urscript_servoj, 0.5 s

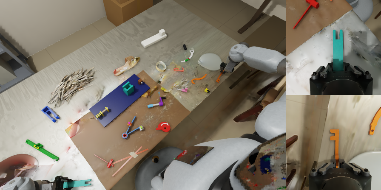R joints -15 11 -58 65 -28 20 -43, 344 -725 15, 8 -24 -97, 94 34 0, 9. L joints 133 15 -42 -84 -5 -30 40, 280 495 20, -14 -24 -96, -89 46 1, 28. Camera 138 129 960, 36 -24 -90, -55 -83 0
servoj([-0.2561, 0.1976, -1.0134, 1.1408, -0.4862, 0.3433, -0.7542]) # right
rq_move(233) # right
servoj([2.3165, 0.2626, -0.7354, -1.4642, -0.0786, -0.5203, 0.7064]) # left
rq_move(185) # left

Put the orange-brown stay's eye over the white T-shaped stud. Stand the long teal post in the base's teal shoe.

servoj([-0.2216, 0.1515, -0.9948, 1.2040, -0.4868, 0.3462, -0.8124]) # right
rq_move(255) # right
servoj([2.1317, 0.1774, -0.6837, -1.5119, -0.0623, -0.5193, 0.8470]) # left
rq_move(255) # left
